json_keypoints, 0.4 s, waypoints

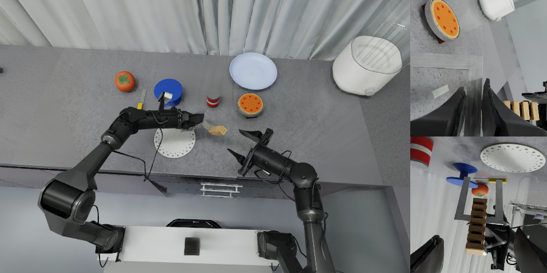R 281 -141 191, 58 71 -39, -81 55 -20, 63. L 369 -17 173, 25 -91 -34, -36 -42 84, 14. Camera 22 -46 798, 41 1 -91, 4 -100 1
{"right": {"points": [211.1, -226.1, 237.6, 314.5, -163.4, 198.9, 247.7, -117.6, 182.7]}, "left": {"points": [338.6, 91.7, 214.5, 362.5, -24.0, 187.5, 374.7, -9.9, 159.2]}}

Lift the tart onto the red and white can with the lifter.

{"right": {"points": [212.3, -220.8, 251.3, 311.0, -148.9, 216.8, 242.0, -104.7, 209.8]}, "left": {"points": [335.0, 97.3, 215.3, 360.9, -16.9, 187.0, 367.5, -9.4, 169.7]}}
